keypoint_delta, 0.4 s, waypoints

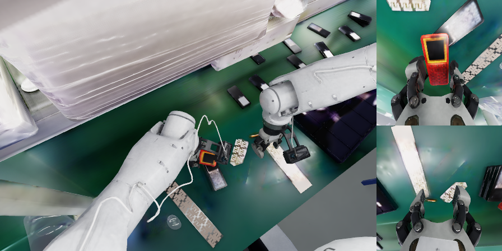R 297 664 209, 14 93 -34, -93 1 -36, 71. L 49 676 189, 30 95 2, -30 11 -95, 55. Camera 768, 1 91 42, 100 -1 0

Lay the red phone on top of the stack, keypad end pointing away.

R500500500504500501496500498 L543501511479495503479510416
